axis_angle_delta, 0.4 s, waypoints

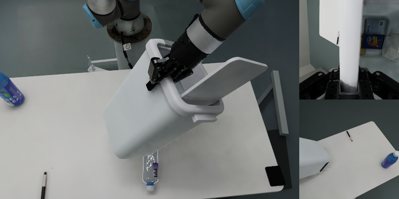R 528 331 411, 40 -45 -80, -53 60 -60, 23. Camera 849 441 979, -43 -16 -89, -37 93 1

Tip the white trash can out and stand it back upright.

position: 0.0 -0.1 -2.1; rotation: -0.75 -0.66 0.00 16.7; gripper: 0.0
